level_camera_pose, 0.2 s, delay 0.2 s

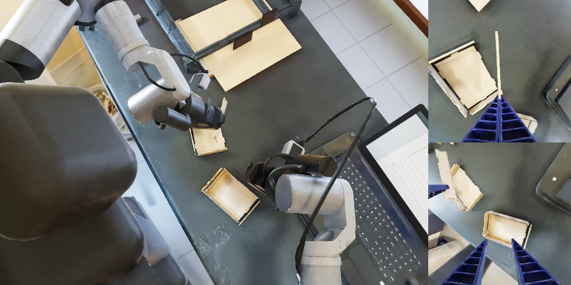R 103 889 172, -23 91 34, 81 37 -46, 40. L 6 939 333, 43 89 13, 90 -40 -19, 3. Camera 1043, 0 96 29, 100 0 0
R526722293477591534581537454040 L501735333543589513590460481003

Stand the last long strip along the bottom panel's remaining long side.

R531723280486594530586526456040 L505737334530593521596471492000
